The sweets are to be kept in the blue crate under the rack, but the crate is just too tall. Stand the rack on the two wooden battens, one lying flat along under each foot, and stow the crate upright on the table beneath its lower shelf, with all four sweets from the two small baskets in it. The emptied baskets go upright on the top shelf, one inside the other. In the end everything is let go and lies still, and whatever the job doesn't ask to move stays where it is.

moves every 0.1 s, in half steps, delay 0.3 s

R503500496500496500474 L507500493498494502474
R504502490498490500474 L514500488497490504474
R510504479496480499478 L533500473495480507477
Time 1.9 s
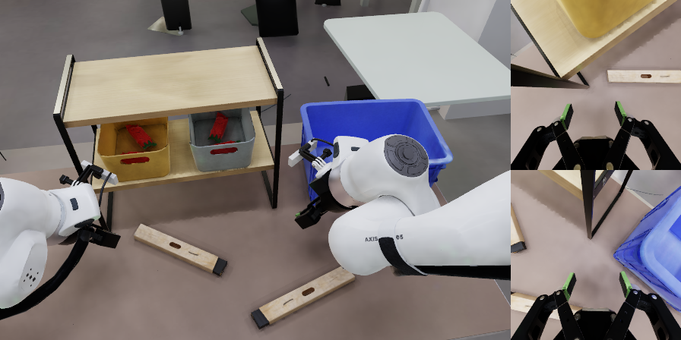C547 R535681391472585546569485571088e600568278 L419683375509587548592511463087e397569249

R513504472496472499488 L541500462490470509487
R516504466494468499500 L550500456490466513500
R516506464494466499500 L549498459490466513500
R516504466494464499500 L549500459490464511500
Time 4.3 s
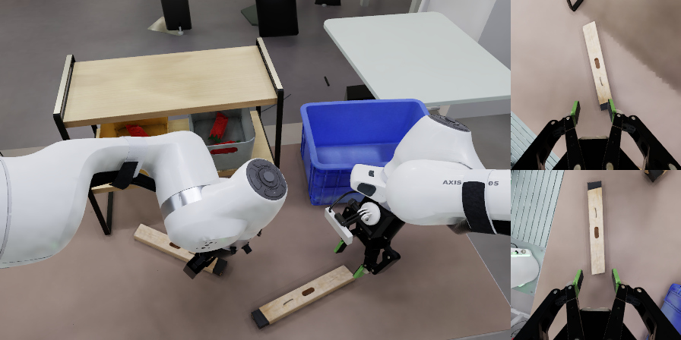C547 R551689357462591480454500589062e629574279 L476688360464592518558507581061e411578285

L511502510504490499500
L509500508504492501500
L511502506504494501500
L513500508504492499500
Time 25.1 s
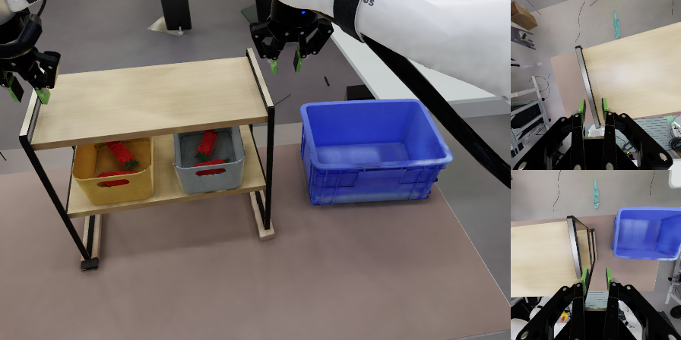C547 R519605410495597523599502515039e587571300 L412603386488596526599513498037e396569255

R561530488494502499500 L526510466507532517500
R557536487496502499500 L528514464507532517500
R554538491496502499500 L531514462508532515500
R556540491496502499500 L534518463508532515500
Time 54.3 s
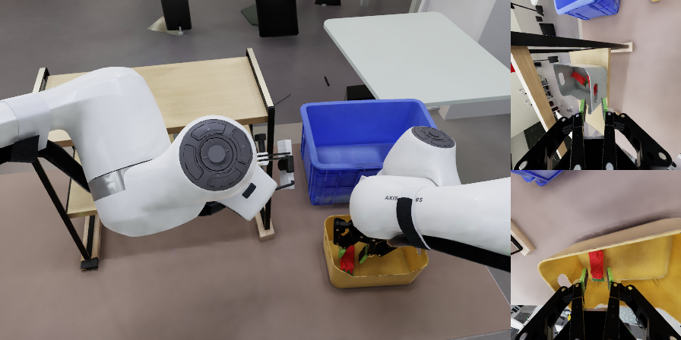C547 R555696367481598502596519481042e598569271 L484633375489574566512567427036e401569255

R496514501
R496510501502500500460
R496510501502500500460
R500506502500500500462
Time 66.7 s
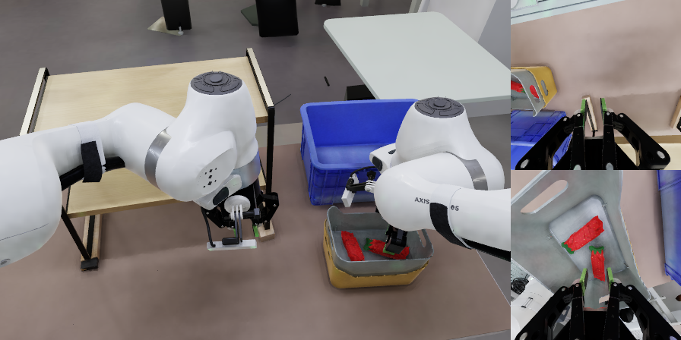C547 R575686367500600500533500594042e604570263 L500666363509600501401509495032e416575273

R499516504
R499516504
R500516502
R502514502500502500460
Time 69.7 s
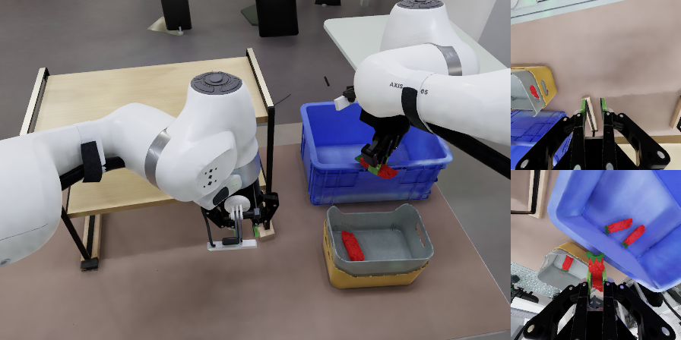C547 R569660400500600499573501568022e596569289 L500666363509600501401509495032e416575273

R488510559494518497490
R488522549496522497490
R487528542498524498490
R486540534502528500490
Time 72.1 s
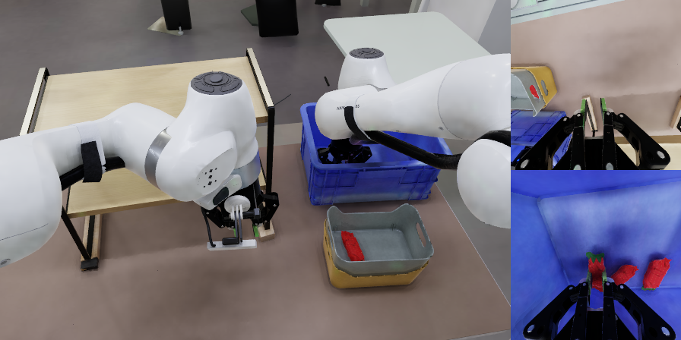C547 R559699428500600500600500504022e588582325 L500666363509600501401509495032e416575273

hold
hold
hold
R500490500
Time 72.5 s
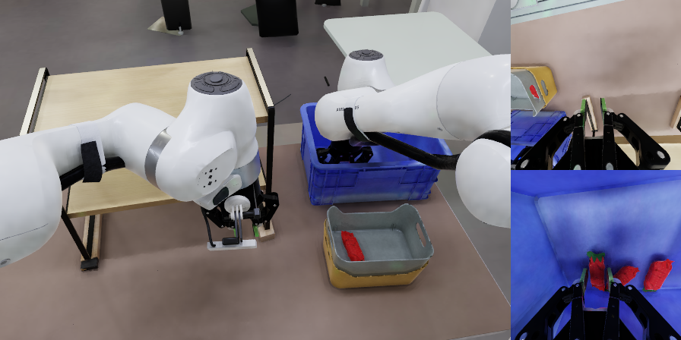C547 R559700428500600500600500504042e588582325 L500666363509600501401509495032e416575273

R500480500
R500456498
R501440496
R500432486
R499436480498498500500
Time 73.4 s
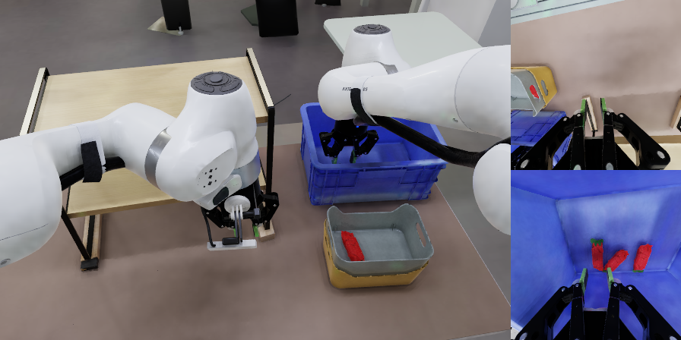C547 R559684426500600499600500505043e589578318 L500666363509600501401509495032e416575273

R498444461496494501500
R498446461498496502500
R499454455497496504500
R499464447497494504500
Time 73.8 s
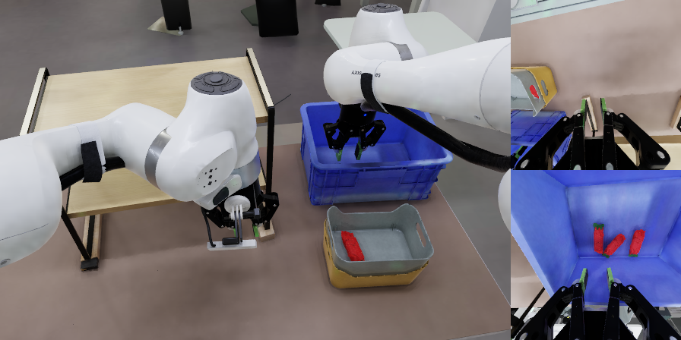C547 R559671419499600497600501509043e591574310 L500666363509600501401509495032e416575273

R502476439499494504500
R499482433500494502500
R500492429500494502500
R499498431499496504500
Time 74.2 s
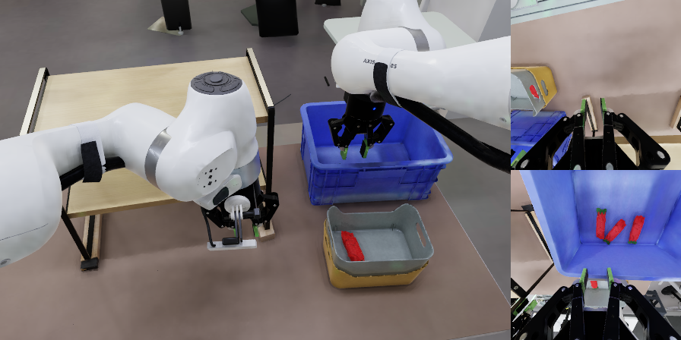C547 R559662410498600495599503513043e593571301 L500666363509600501401509495032e416575273

R501506431501496504500
R501510431503496505500
R499514431
R501518433504498503500
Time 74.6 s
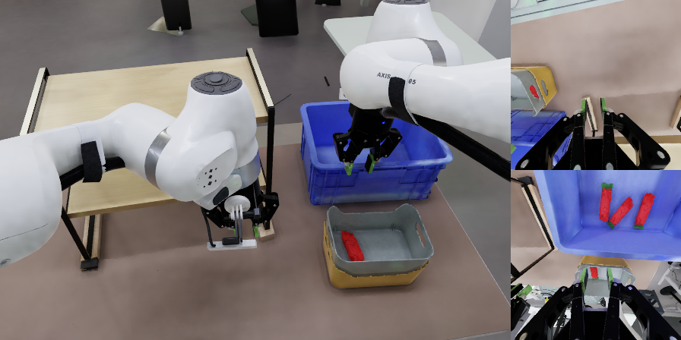C547 R559660395496600495599505516043e596569289 L500666363509600501401509495032e416575273

R500518437504498503500
R499516443504498503500
R499512457
R499510467502498502500
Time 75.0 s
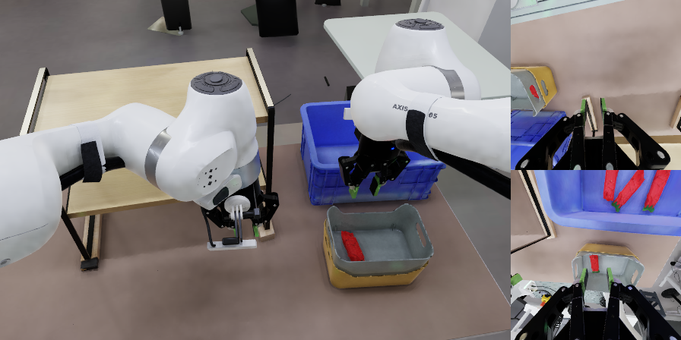C547 R559663382494600496598507519043e600568276 L500666363509600501401509495032e416575273

R499508471
R500506474
R500506478504500501500
R499506484
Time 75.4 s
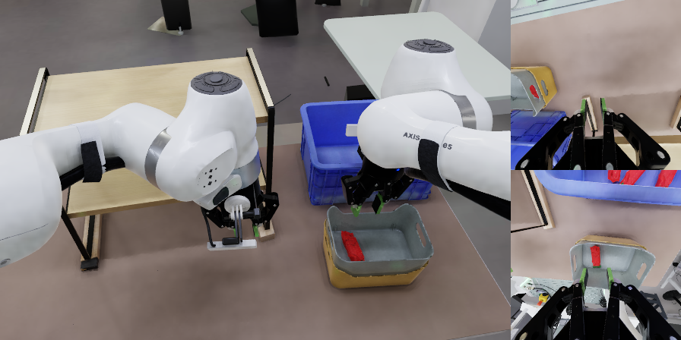C547 R559665373493600497598508520043e602570267 L500666363509600501401509495032e416575273

R500506486
R500504486
R498504486
R499504484502500502500
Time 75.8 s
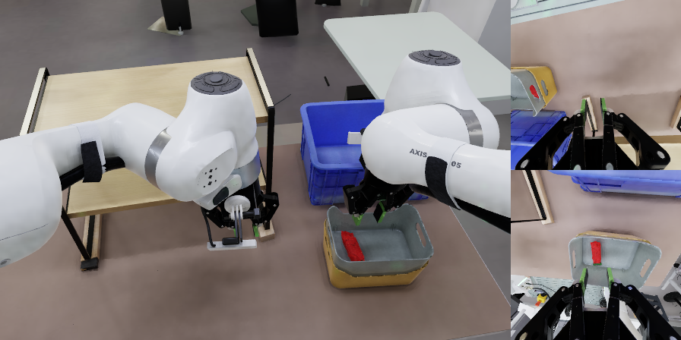C547 R559666369492600498598508520043e604571262 L500666363509600501401509495032e416575273

R500502490
R501502494
hold
hold
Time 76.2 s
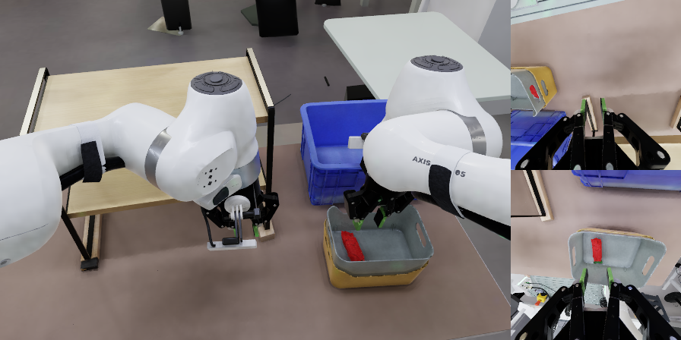C547 R559667367492600499598508520043e604571260 L500666363509600501401509495032e416575273

hold
R498510500
R498520500
R496544501502498502500
R492560501502496502500
R492566501
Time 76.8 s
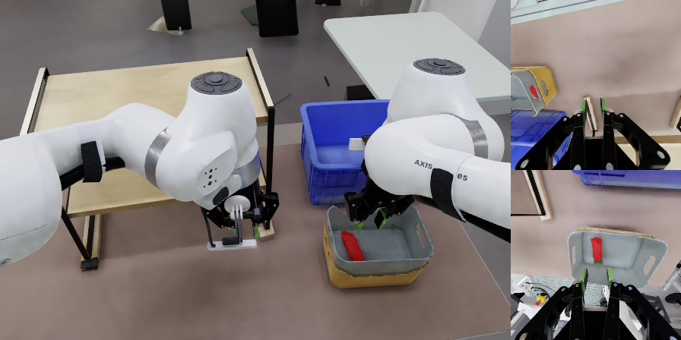C547 R559668366491600499598509520043e605571260 L500666363509600501401509495032e416575273

R494556501
R496538501
R496532501
R494526501
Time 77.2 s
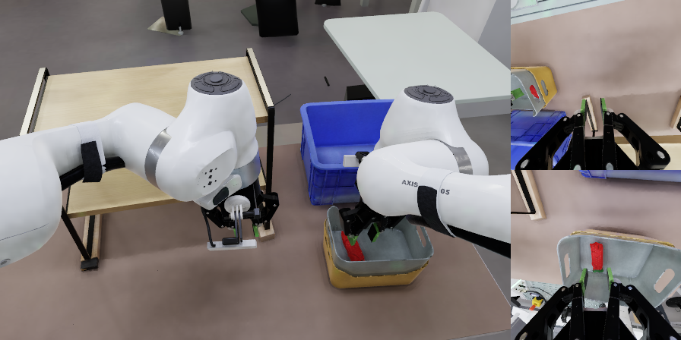C547 R558680366491600499597509522043e604570263 L500666363509600501401509495032e416575273

R496526501
R496522501
R498516500
R498514500
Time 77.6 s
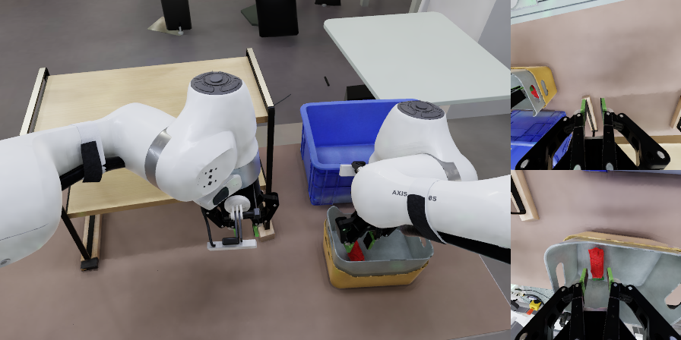C547 R557687366491600499597509522043e602569267 L500666363509600501401509495032e416575273

R498514500
R496516501
R496512501500500502460
R498508502500500502460
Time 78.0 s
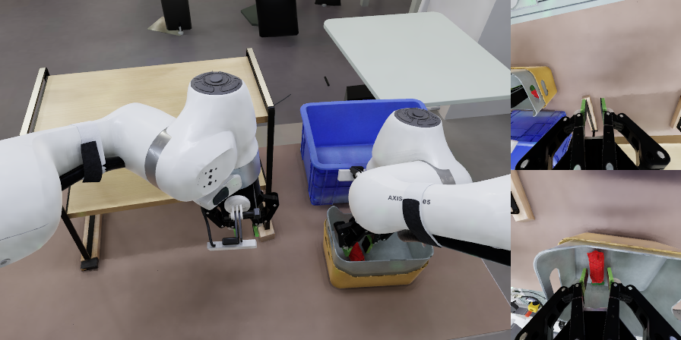C547 R557689366491600499597509522043e602569269 L500666363509600501401509495032e416575273

R500504500500500500462
R500504500500500500471
R500504500500500500479
R500502500500500500479
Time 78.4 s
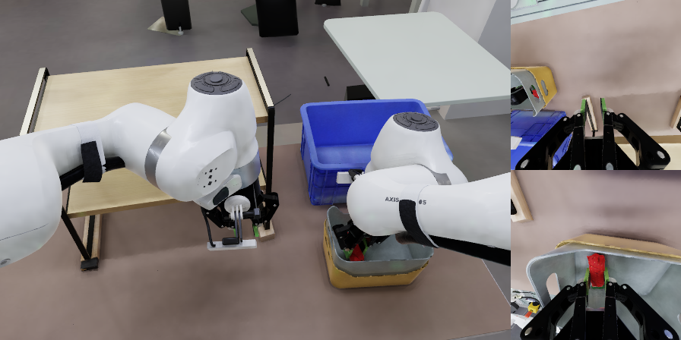C547 R556691366490599499597510522025e601569270 L500666363509600501401509495032e416575273

R500502500500500500479
hold
R502494500
R502484498
R506458499
R508436499
R512428504500496498490
R513436508500494498490
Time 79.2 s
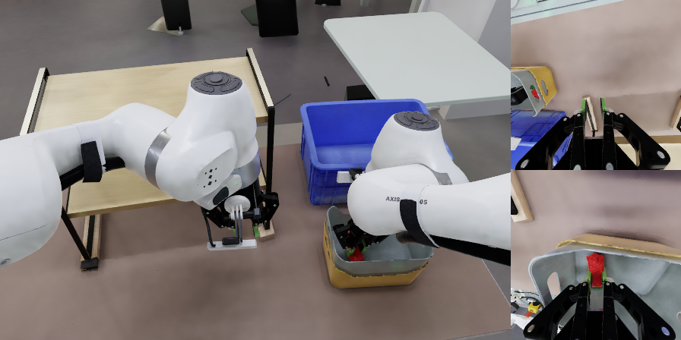C547 R556690366489599499597510522022e602569269 L500666363509600501401509495032e416575273

R515444521502490498490 L506500501
R519446530502484498490 L514500500
R520452540502478498490 L536502504
R520458548504474499490 L552502505
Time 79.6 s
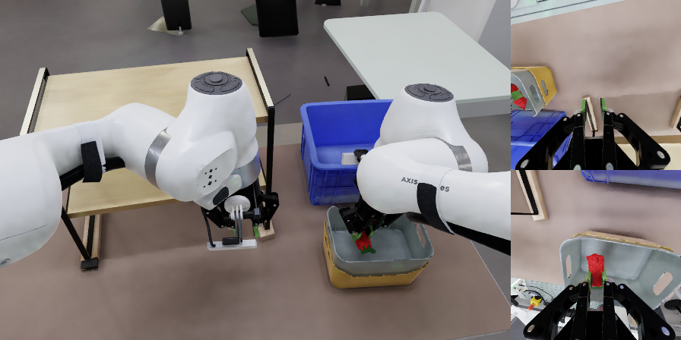C547 R558677368490599500596510526022e604570264 L500666363509600501401509495032e416575273

R521464556504472499490 L562502506
R521464554505470497490 L562500506
R521464556501468496490 L561498508
R519470558500468498490 L561500508
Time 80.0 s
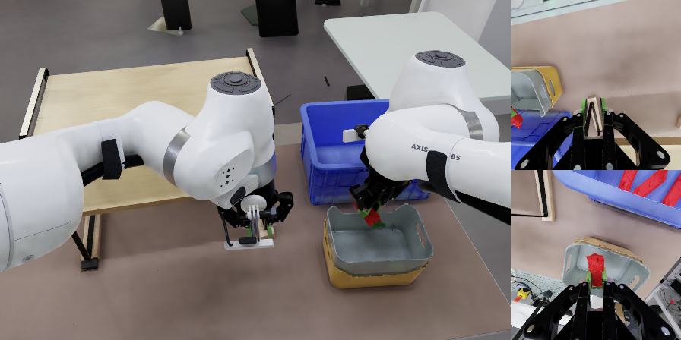C547 R562668377490599502590508542022e604570268 L508666363510600501401510495032e420577276

R520476560496470499490 L561500508500500502500
R520480560494470499490 L562500506
R520482560492468497490 L564500506
R518486564490466496490 L563500508
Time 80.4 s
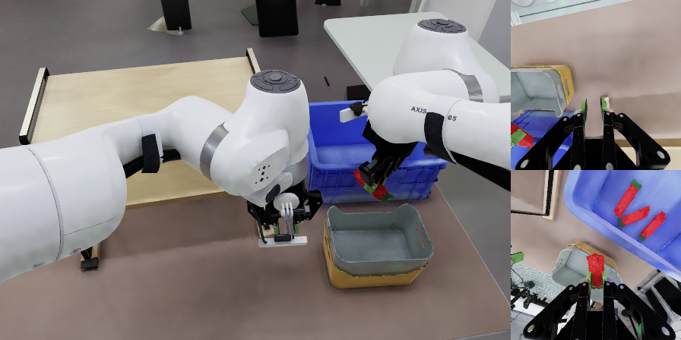C547 R566662389491600501578506563022e602569277 L521667365509600501401509495032e427582282

R518492562488466498490 L560500508
R520494564488468498490 L556498507
R518500562490470498490 L538498504
R517504559492470499490 L524498504
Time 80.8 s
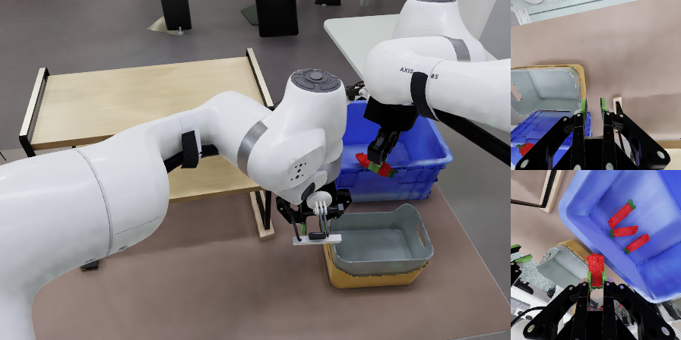C547 R570660403493599492557510581022e597570294 L536667366509600501401509495032e436590288

R517514558494472499490 L508498501
R519518556496474497490
R518526552500476498490
R517528547504476501490
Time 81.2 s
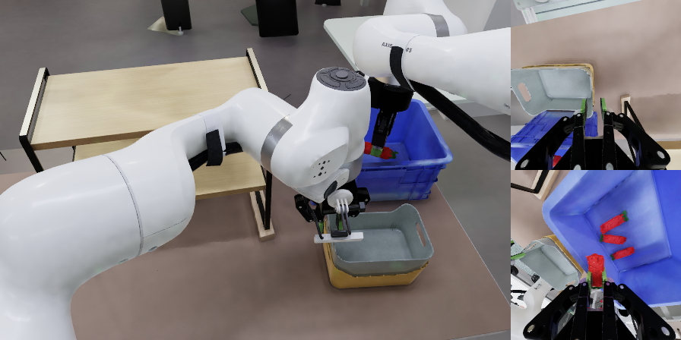C547 R573662414496599486540514591022e593573309 L541667367509600501400509495032e441595290

R517538545508478501490
R517542545510480502490
R513546545510480502490
R515546543510482502490
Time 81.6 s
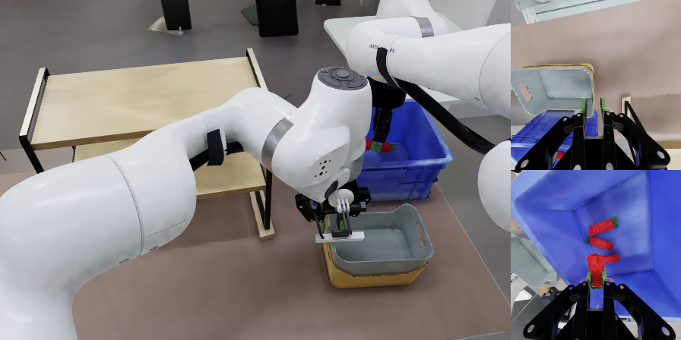C547 R576669425499599487522513597022e590578319 L541667366508600501400509495032e441595291

R515546543510482502490
R514546541512482502490
R509550532508486503490
R507546521506490503490
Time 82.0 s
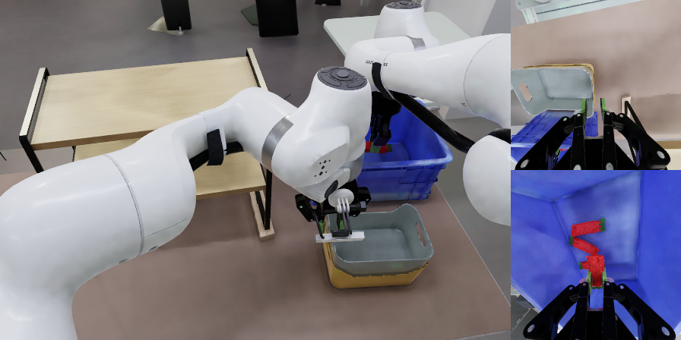C547 R579680434499600494508506600022e590581324 L541667366509600501401509495032e441595291

R504530515504494503490
R501522506
R500520500
R502522502
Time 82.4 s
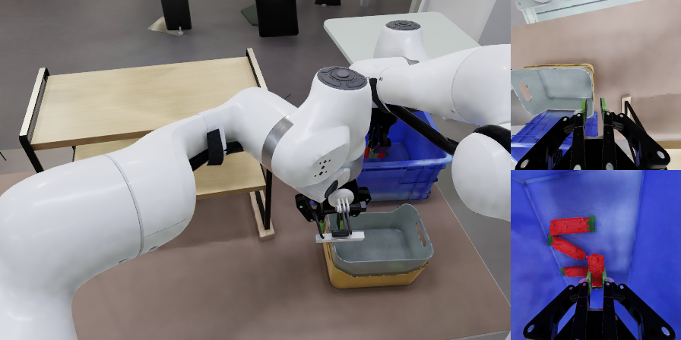C547 R581691440498600499498501600022e589584329 L541667366509600501401509495032e441595291

R500518502
R500510502
R500508500
R502510502
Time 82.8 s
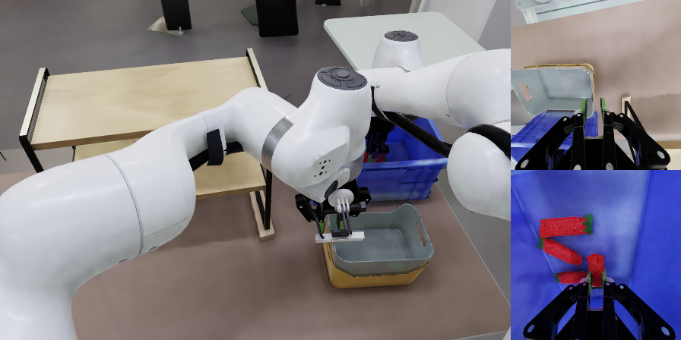C547 R581696441498600500498500600022e589586330 L541667366509600501401509495032e441595291

R500510502
R500504502
R500502500500500500521
R502500500500500500521
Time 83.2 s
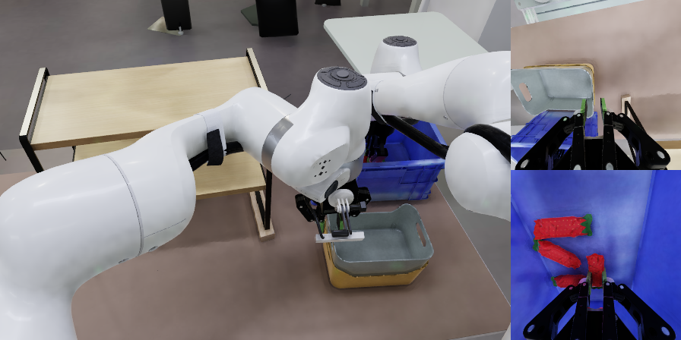C547 R581699441498600500498500600022e589586331 L541667366509600501401509495032e441595291

R502500500500500500521
R502498502500500500512
R500496502
R500496502
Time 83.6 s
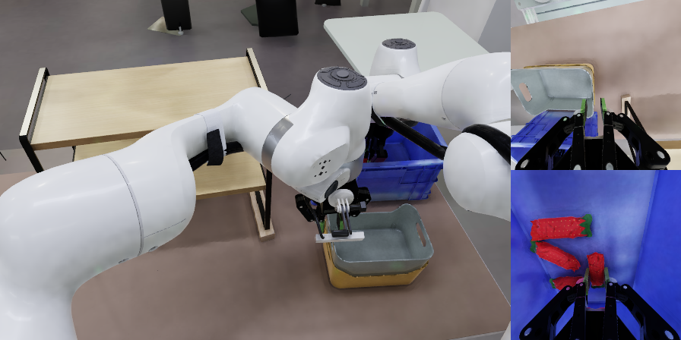C547 R581700441498600499498500600035e589587332 L541667366509600501401509495032e441595291

hold
hold
hold
hold
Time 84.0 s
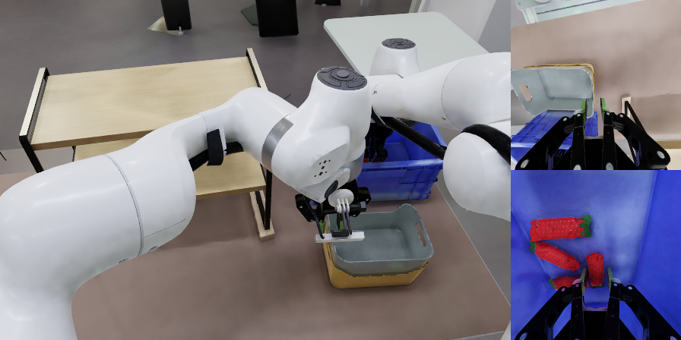C547 R581700441498600500498500600043e589587332 L541667366509600501401509495032e441595291

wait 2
R500488500 L502510500
R500478500 L502518500
R501456496 L504540501500502500500
R501442492 L506554501
R499436480498498500500 L506566501
R497440469 L506564501500502500500
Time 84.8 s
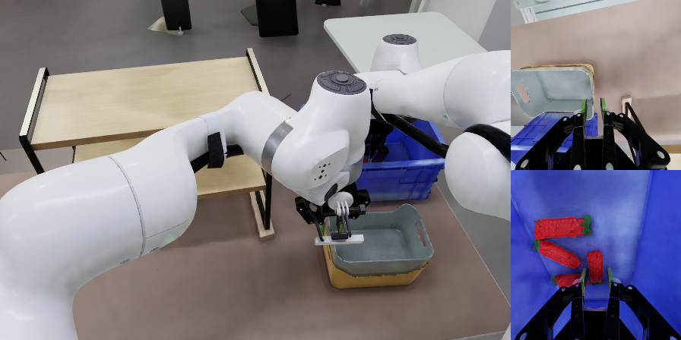C547 R581696441498600500497500600043e589586331 L541670366509600501400509495032e441595291

R494446461496496497500 L504548501500502500468
R493448456 L504534503502502500468
R493448456496498499500 L502514502502502500471
R495448457496496499500 L502504500500500500481
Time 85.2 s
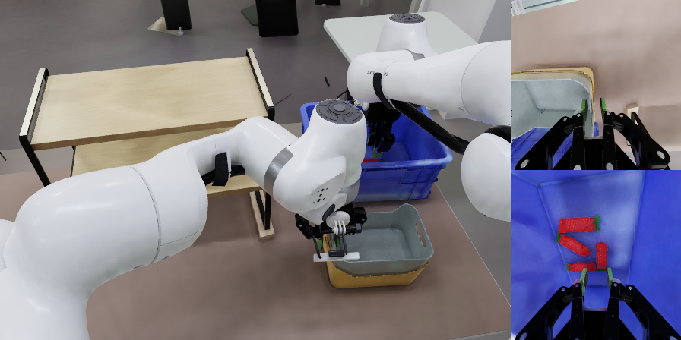C547 R581683437498600498496502600043e591581325 L542683366508600500400508496030e442597292

R495450457 L502500500500500500491
R493452454 L500500502500500500493
R494458448506498499500 L500488502500500500493
R495464446510498500500 L500478500500500500493
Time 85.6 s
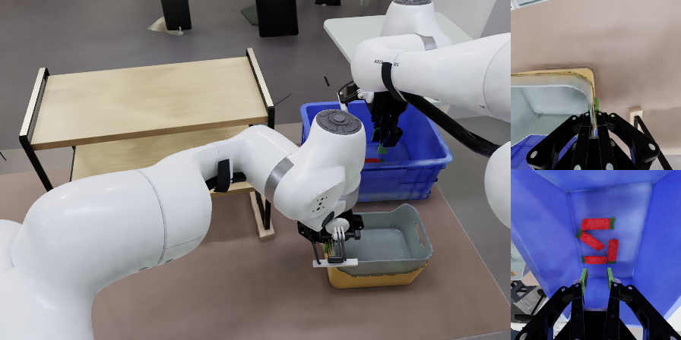C547 R580672428500600496494504600043e592576316 L543686366508600501400508497007e443598293

R491472442520500501500 L484462487
R491480442524502502500 L470454475
R492488438530504501500 L459452465
R492492438532504501500 L457456465
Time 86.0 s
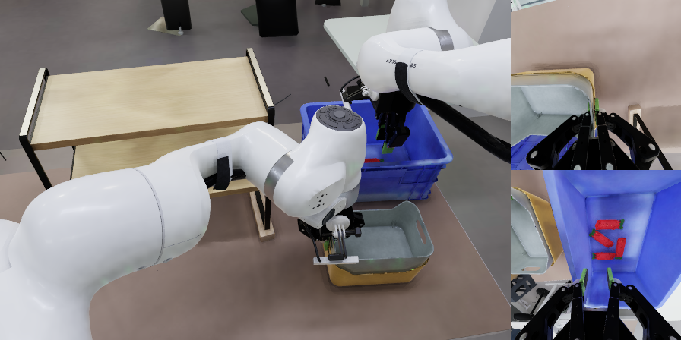C547 R578662417500600503493497600043e596571299 L542682366508600501400508497007e441596291

R495496455526502502500 L459462465
R497500469516502503500 L461460465
R499502494 L463460468
R498504500 L466464470
